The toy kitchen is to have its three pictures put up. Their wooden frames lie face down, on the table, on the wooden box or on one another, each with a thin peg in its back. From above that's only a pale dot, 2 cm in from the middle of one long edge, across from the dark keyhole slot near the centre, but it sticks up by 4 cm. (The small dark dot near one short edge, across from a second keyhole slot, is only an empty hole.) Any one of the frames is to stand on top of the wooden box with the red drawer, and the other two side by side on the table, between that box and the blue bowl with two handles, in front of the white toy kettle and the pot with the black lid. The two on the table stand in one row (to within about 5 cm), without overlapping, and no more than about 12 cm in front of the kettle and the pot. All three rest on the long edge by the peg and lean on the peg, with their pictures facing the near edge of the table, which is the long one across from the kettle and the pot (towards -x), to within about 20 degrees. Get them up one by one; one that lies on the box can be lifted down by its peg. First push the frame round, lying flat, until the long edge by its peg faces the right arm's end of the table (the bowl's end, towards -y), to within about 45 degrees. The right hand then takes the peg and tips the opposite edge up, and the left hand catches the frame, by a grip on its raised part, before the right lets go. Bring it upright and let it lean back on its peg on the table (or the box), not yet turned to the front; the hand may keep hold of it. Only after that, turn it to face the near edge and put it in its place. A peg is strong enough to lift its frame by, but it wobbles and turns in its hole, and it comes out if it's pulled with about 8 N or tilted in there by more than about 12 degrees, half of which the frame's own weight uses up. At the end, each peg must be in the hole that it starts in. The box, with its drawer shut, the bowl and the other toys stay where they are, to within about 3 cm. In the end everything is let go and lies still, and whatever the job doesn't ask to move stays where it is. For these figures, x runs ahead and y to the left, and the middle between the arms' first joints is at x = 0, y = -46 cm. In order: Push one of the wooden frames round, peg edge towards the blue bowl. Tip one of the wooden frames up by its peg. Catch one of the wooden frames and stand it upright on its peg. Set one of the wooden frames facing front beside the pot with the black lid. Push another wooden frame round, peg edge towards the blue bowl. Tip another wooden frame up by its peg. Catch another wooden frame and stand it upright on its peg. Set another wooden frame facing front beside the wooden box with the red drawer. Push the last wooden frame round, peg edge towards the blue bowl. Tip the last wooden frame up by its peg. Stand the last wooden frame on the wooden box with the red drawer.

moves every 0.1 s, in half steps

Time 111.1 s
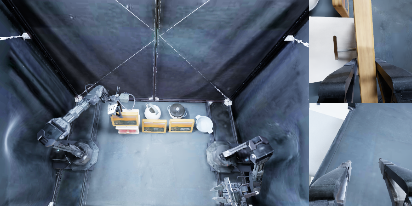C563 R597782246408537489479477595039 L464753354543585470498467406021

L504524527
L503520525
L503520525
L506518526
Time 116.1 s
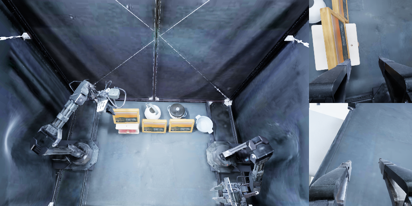C563 R597782246408537489479477595039 L458729350549585479493479402040

hold
hold
hold
hold
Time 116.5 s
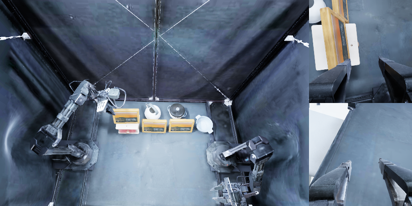C563 R597782246408537489479477595039 L458729350549585479493480402040

hold
hold
hold
hold
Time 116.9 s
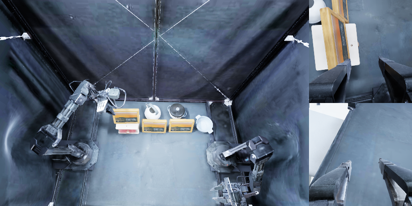C563 R597782246408537489479477595039 L458729350549585479493480402040

done
